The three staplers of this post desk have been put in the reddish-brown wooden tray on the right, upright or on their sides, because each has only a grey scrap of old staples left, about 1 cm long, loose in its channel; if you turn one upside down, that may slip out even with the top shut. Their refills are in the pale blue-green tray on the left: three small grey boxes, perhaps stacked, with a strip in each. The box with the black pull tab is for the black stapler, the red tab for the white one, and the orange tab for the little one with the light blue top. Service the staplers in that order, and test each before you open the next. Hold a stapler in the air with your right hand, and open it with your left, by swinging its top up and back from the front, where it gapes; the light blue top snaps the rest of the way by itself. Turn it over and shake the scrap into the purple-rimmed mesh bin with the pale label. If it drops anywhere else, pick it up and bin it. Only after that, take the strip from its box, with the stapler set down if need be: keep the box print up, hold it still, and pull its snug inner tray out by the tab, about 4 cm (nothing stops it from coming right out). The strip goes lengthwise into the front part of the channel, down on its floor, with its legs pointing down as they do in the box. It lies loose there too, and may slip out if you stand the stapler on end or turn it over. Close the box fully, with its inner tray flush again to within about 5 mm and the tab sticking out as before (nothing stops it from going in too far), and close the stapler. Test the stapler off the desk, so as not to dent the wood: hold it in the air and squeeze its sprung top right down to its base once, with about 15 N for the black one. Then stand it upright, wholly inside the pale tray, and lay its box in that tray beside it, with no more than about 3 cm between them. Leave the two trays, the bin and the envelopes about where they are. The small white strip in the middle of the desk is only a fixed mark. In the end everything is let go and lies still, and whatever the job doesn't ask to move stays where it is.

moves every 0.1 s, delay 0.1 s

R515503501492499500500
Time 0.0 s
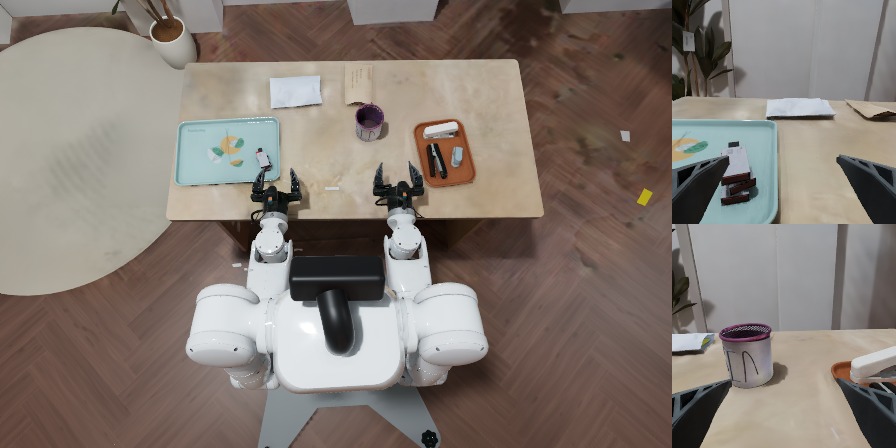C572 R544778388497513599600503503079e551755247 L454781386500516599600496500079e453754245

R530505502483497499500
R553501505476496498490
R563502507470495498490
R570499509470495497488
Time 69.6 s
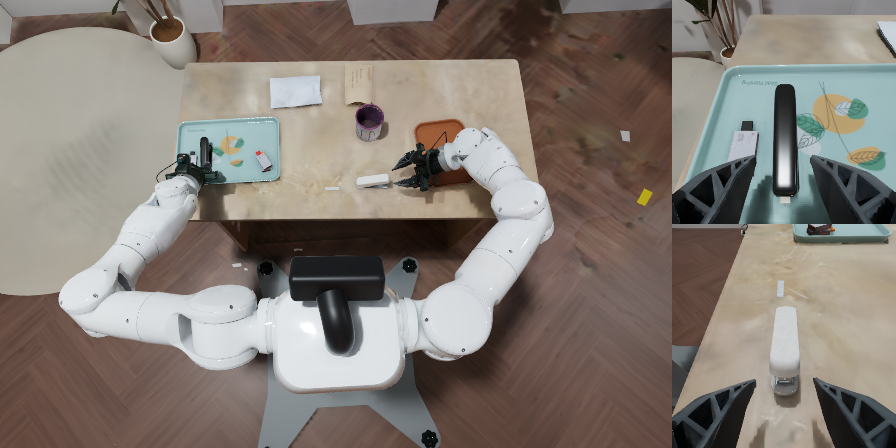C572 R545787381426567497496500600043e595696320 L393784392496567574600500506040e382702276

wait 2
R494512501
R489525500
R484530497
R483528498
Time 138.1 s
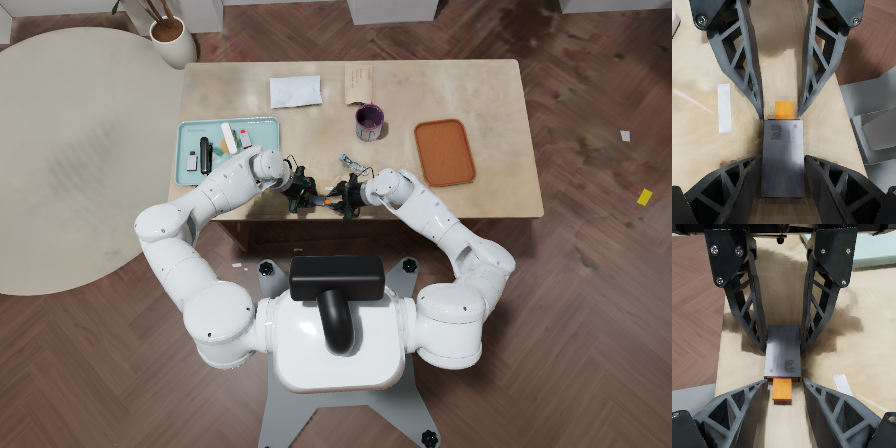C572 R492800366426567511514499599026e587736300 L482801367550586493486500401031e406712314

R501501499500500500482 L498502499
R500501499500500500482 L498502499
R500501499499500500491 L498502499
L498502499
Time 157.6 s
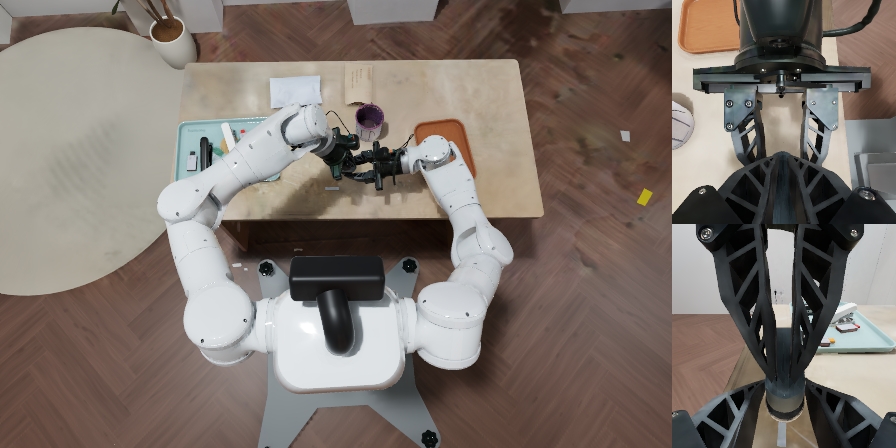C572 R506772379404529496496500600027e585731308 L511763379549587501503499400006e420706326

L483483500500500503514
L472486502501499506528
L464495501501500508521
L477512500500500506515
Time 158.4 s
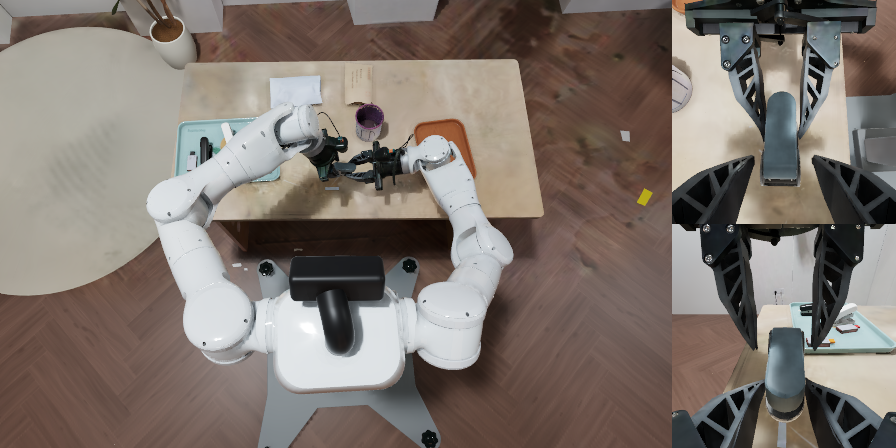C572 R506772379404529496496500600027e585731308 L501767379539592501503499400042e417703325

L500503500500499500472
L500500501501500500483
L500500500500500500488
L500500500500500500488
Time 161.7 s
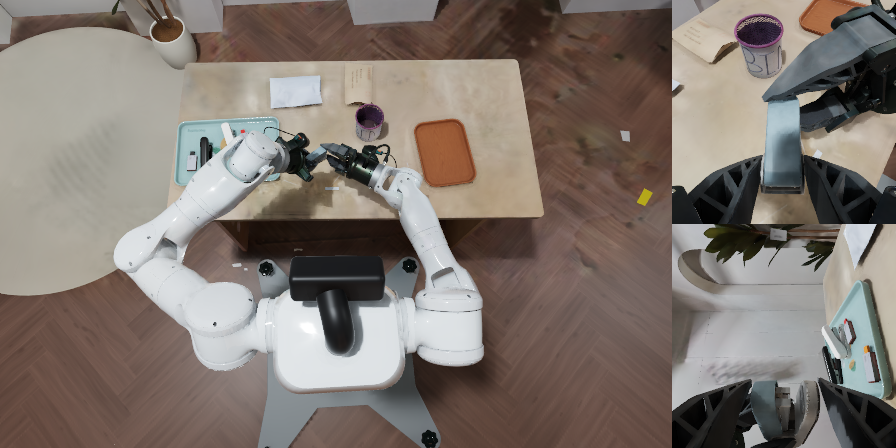C572 R488759390412498547497600498050e572750287 L483761384549579537560500420028e398715302

R499501500500500500488
R500501500500500500488
R500502500500500500485
R499501500500500500489 Le495488502
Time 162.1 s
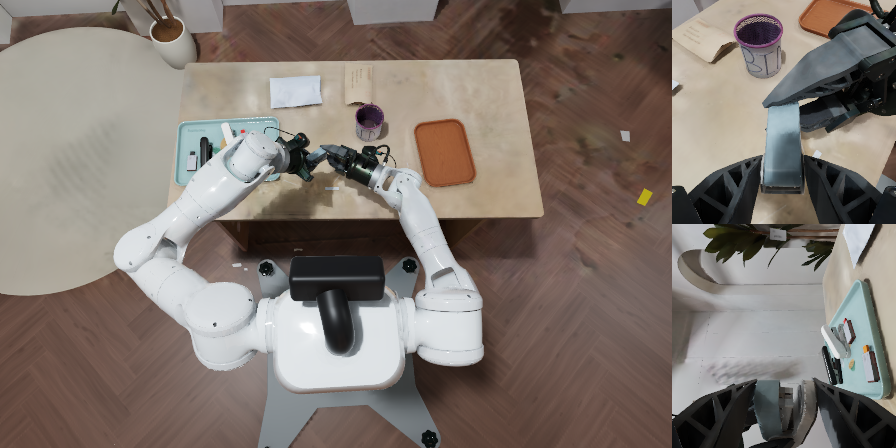C572 R488760389412498547497600498040e572750287 L483761384549579536560499420028e398714303

R499501499500500500484 Le494485503
R499501499500500500484e507496504
R499502499500499500484e507496504
hold
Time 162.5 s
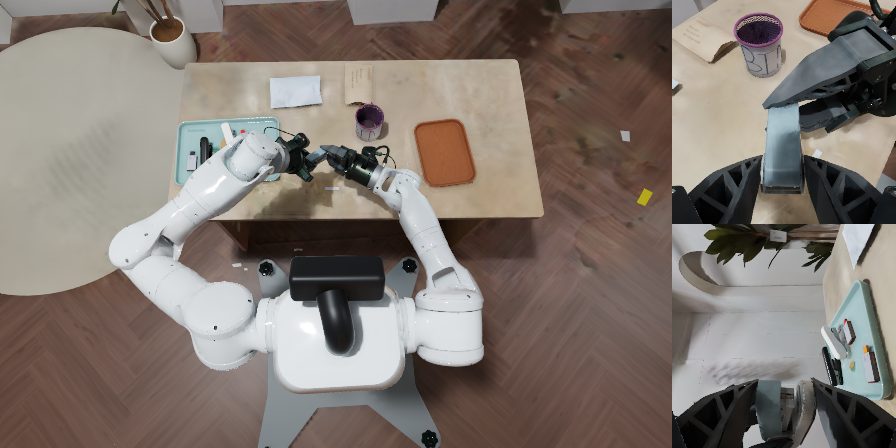C572 R488760390412498547497600498038e573750287 L483761384549579536560500420028e397712303

hold
hold
hold
hold
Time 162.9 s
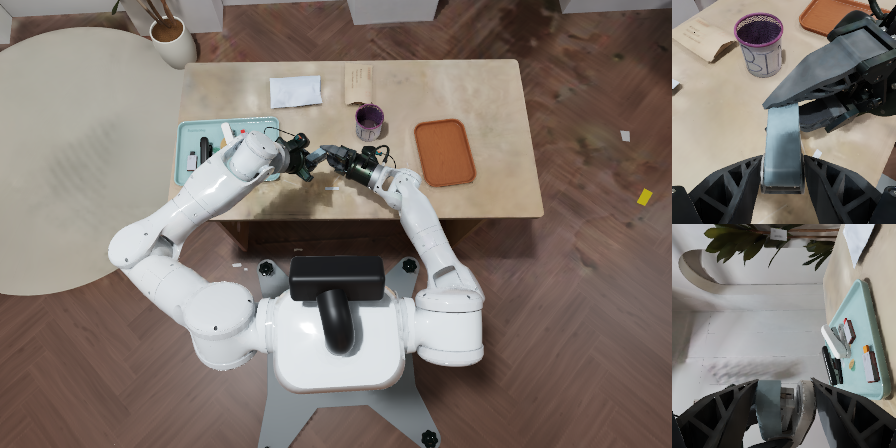C572 R488760390412498547497600498038e573749288 L483761384549579536560500420028e397711303

hold
hold
R500500499500500500508
R501500499
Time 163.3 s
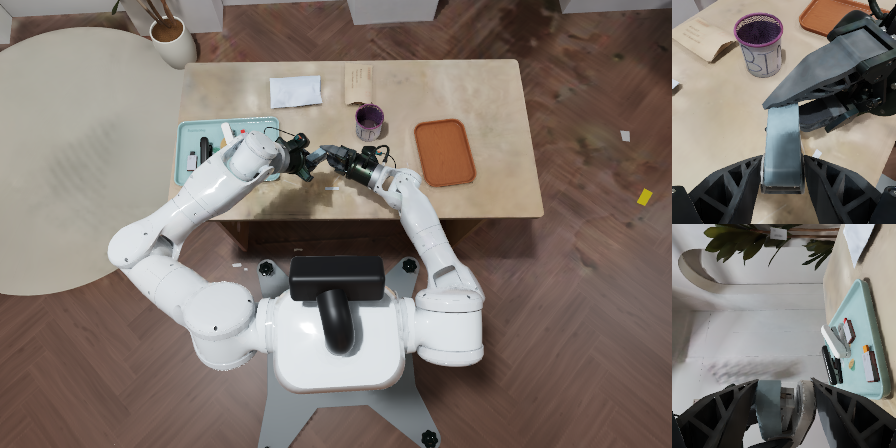C572 R488760390412498547497600498038e573749288 L483761384549579536560499420028e397711303

R501500499500500500514
R500499500 Le496489502
R501499500500501500510 Le496487502
R501499501 L498501500
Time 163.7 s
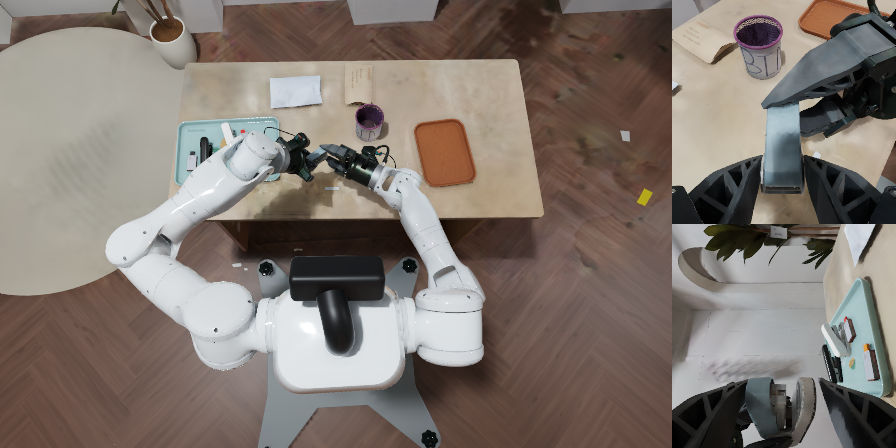C572 R487760389412498547497600498053e575749287 L483761384549579537560500420028e396709304

R514498495e515496495
R527498489e525494488 L500502498
R531500487 L484509502501491499490e490492491
R526499488 L466517507502482498490e485495480
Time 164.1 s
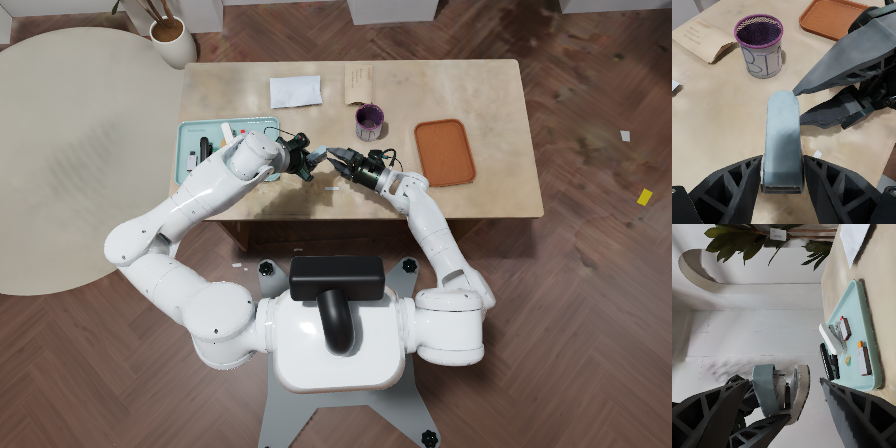C572 R493760386412499547498600498053e579748285 L482761384549578538562500422028e395708303

R516498495 L447528509503473498490
R506497500 L440532510504468496490
R502496501 L435536508503466497490
R502497502 L435536508503466497490
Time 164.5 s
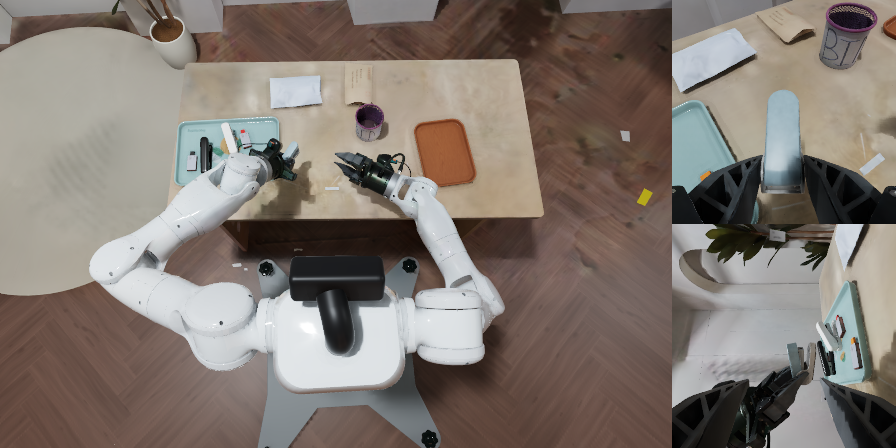C572 R498760383412499547498600498053e583747282 L460771390532573560588501452028e390709293

R502497502e506496504 L435536509504467498490
R502497503e507495504 L434536509504467499490
L453538505503476500490
L473540502501485500490e511523498
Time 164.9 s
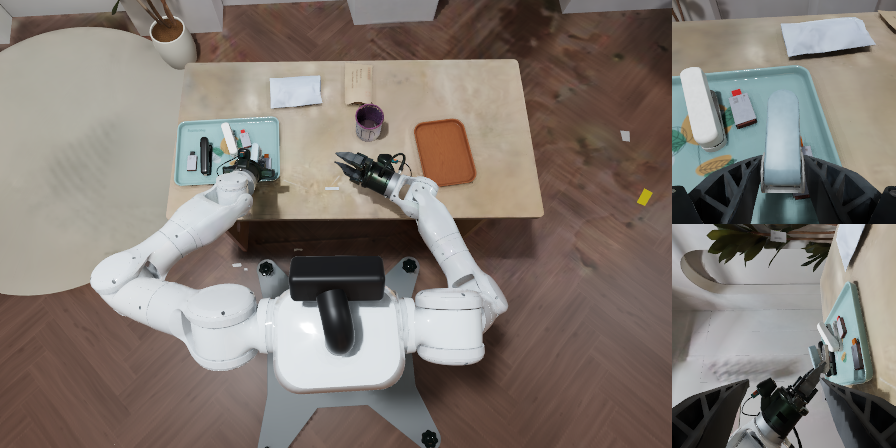C572 R499760383412498547497600498053e585746282 L435784395503567574600500497028e389714287

L488536499499493500490e511521499
L495529498
L499520499
L500515498
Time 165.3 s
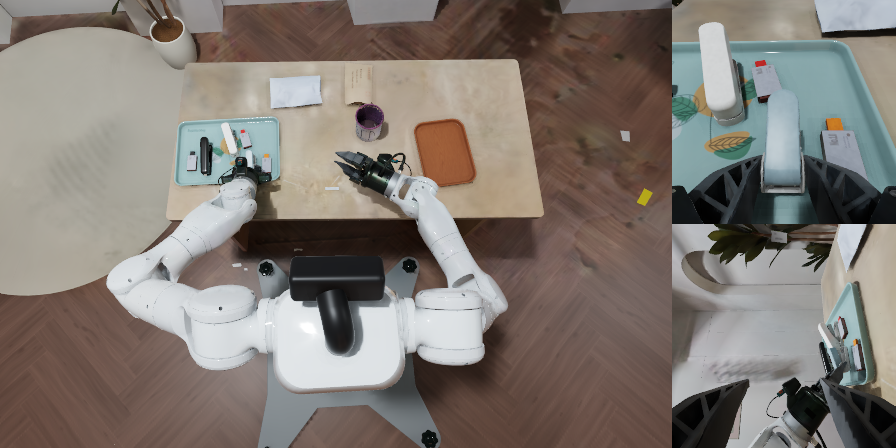C572 R499760383412498547497600499053e585746282 L430796395496567574600500506028e393721287

L500508499
L500504499
L500502499
L500502499
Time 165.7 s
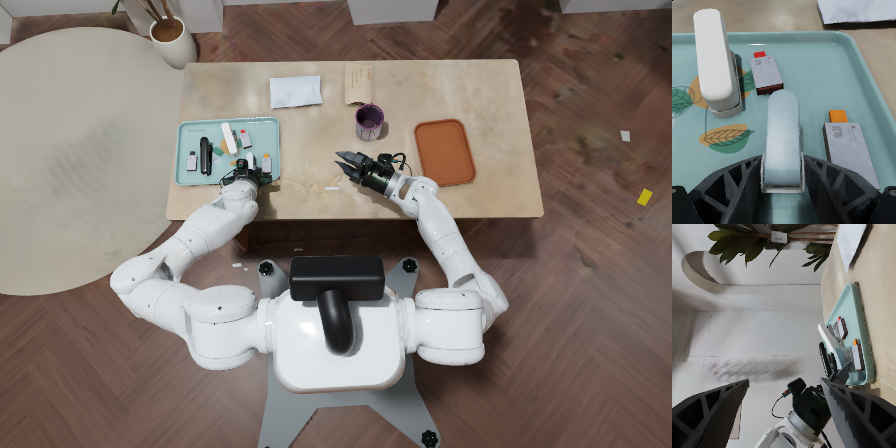C572 R499760383412498547497600499053e585746282 L430798395496567574600500506028e394722287

L500502499
L500502499
L500502499
L500502498
L500500498500500500514
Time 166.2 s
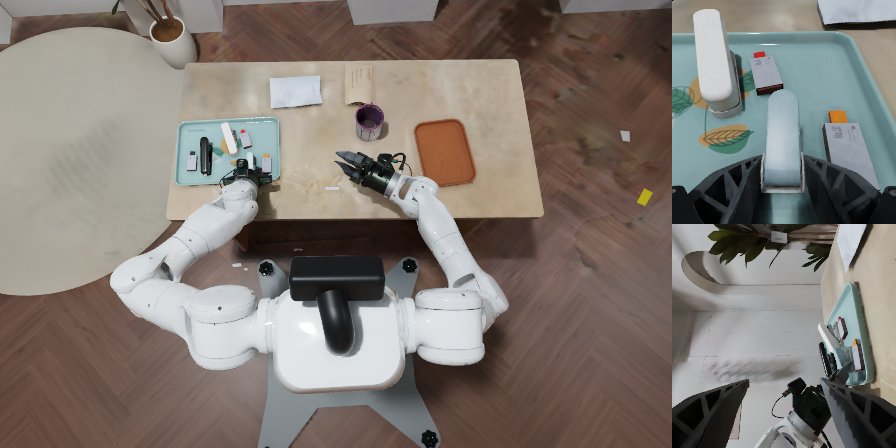C572 R499760383412498547497600499053e585746282 L430798395496567574600500506028e394722287

L500499499500500500513
L500495493500500500510
L500490488
L501477482
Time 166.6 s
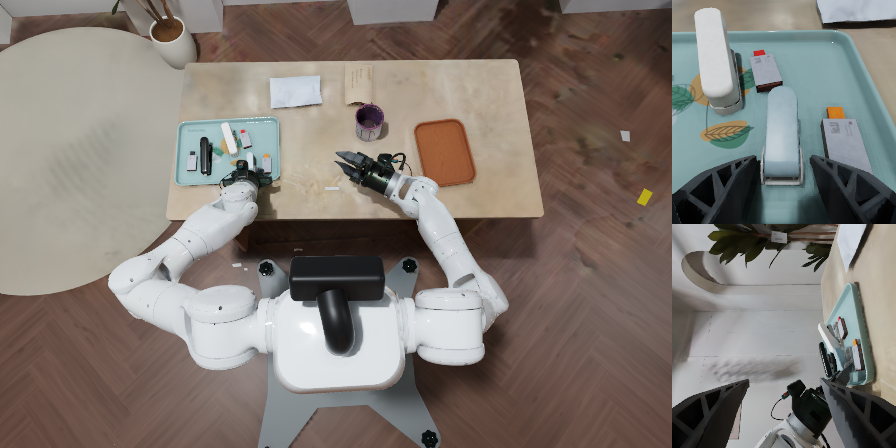C572 R499760383412498547497600499053e585746282 L430797393496567574600500506039e393720286

L501464479
L502464483
L502472487
L501485493
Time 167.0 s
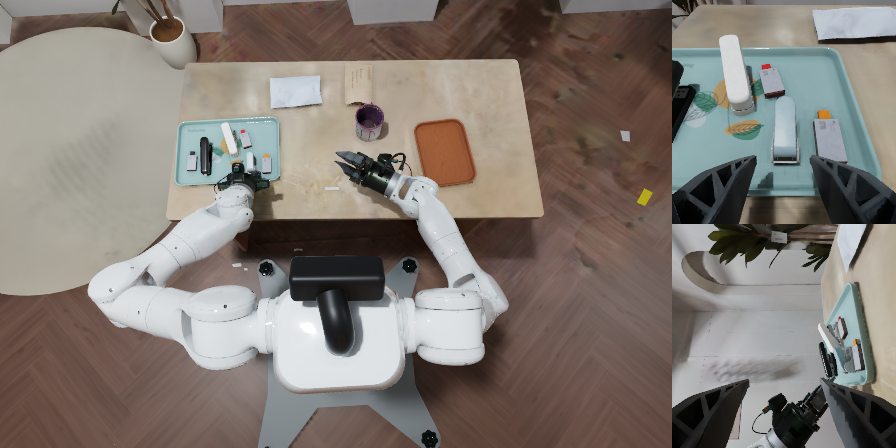C572 R499760383412498547497600499053e585746282 L431785385496567574600500506040e387714282

L500494498
hold
hold
hold
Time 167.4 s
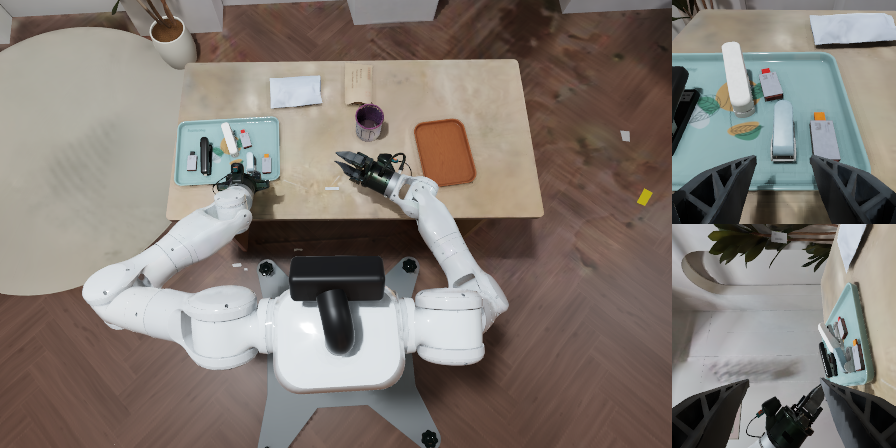C572 R499760383412498547497600499053e585746282 L431784385496567574600500506040e386712281

hold
hold
hold
hold
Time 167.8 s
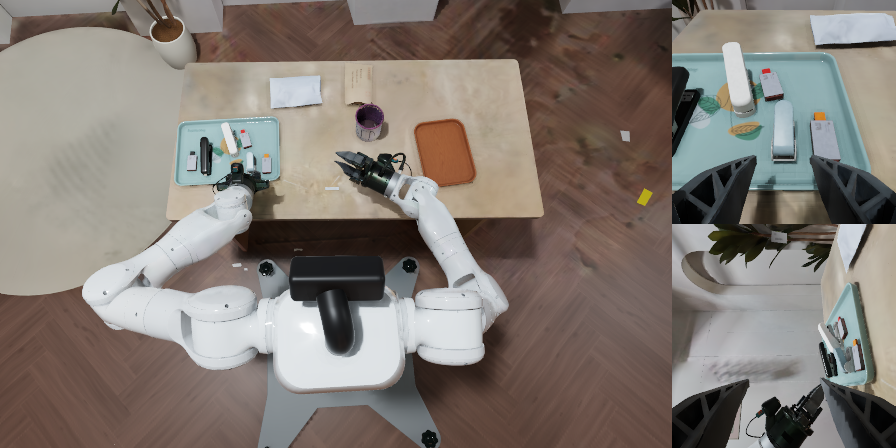C572 R499760383412498547497600499053e585746282 L431783385496567574600500506040e386712281

hold
hold
hold
hold
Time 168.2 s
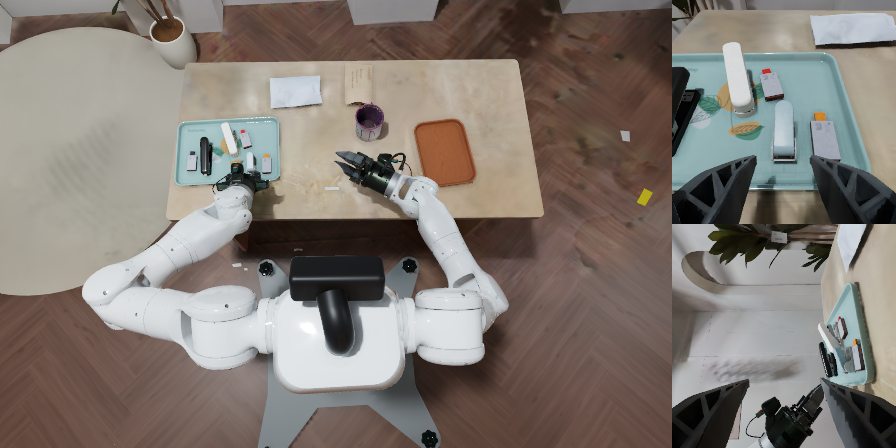C572 R499760383412498547497600499053e585746282 L431783385496567574600500506040e386712281

hold
hold
hold
hold
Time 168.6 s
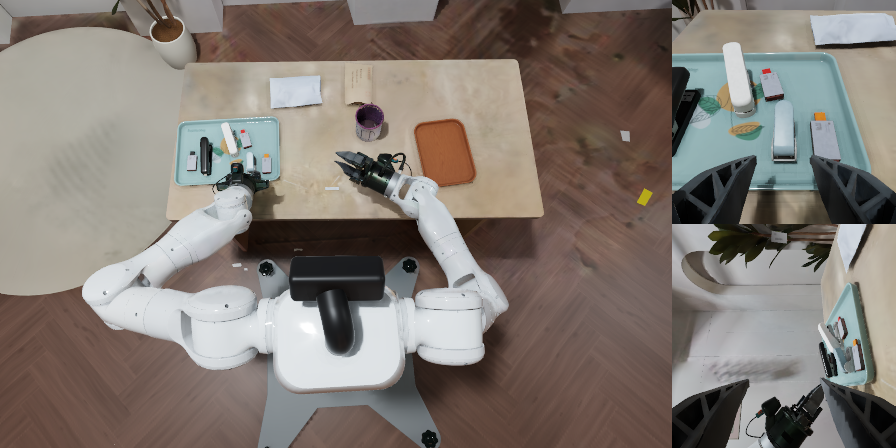C572 R499760383412498547497600499053e585746282 L431783385496567574600500506040e386712281

done
